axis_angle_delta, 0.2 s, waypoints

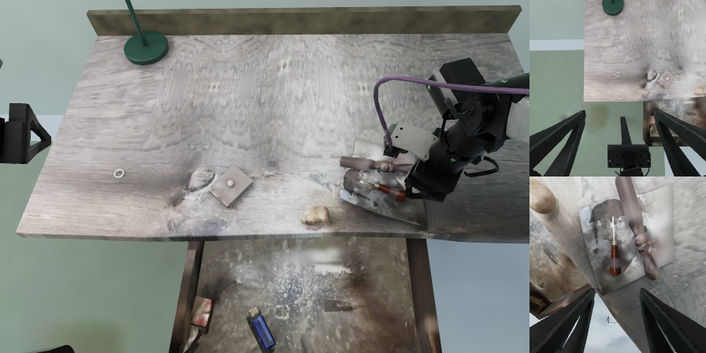R 359 -206 82, 9 15 -98, 87 -50 0, 56. L 280 394 305, 49 0 -87, 0 -100 0, 90. Camera 19 29 672, 50 7 -86, 5 -100 -5

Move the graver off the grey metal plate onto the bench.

right position: 0.7 1.4 -1.0; rotation: 0.29 -0.09 0.95 3.8; gripper: 5.6
